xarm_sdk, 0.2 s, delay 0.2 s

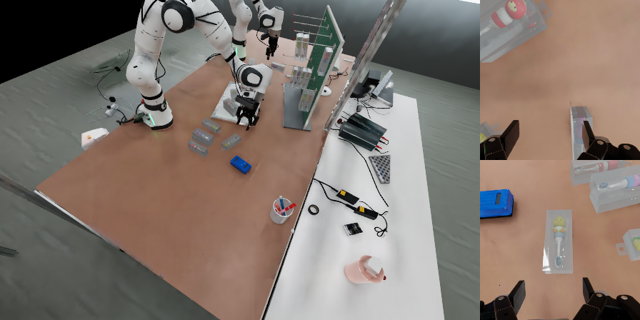R 504 -374 82, -10 -51 -85, -97 23 -3, 72. L 318 497 103, 0 1 -100, 12 99 1, 76. Camera 851 -1152 876, -24 55 -80, 88 47 6
right.set_servo_cartesian([504.2, -374.3, 82.3, -178.3, -31.2, -104.4])
right.set_gripper_position(687)
left.set_servo_cartesian([317.8, 497.4, 103.4, 179.7, -0.2, 173.1])
left.set_gripper_position(722)

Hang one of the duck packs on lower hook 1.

right.set_servo_cartesian([503.9, -386.7, 77.6, -180.1, -34.3, -105.9])
right.set_gripper_position(683)
left.set_servo_cartesian([317.7, 497.6, 103.5, 179.7, -0.2, 173.1])
left.set_gripper_position(727)
